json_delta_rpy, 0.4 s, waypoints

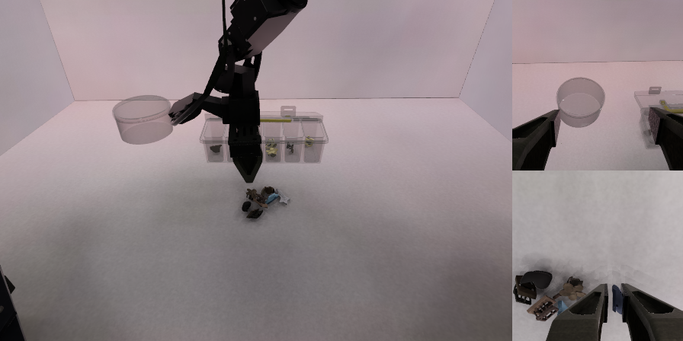R 315 29 36, -2 -3 -100, 100 4 -2, 9. L 270 268 335, 90 -12 -42, -9 -99 10, 69. Camera -101 11 337, 81 1 -59, 1 -100 -1

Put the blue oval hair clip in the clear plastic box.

{"right": {"position": {"x": 2.3, "y": 2.6, "z": 42.3}, "rotation": {"roll": 0.9, "pitch": -0.9, "yaw": -0.1}, "grip": 0.02}, "left": {"position": {"x": 0.0, "y": 0.1, "z": 0.0}, "rotation": {"roll": 0.1, "pitch": 0.0, "yaw": 0.0}}}
